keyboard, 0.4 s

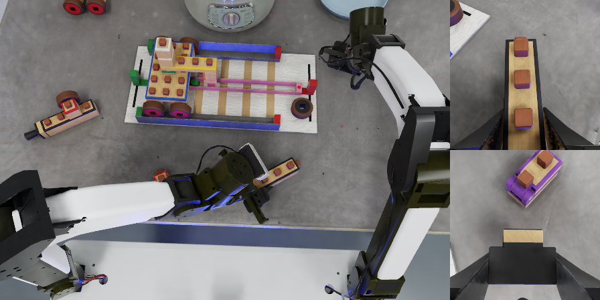R 305 740 499, 18 87 46, 93 0 -36, 51. L 77 737 207, 63 71 32, 46 -1 -89, 31. Camera 795, -1 94 35, 100 1 0

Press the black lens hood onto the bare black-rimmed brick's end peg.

R> a1 r2 x41 L> a5 r7 i3 e3 j2 x31
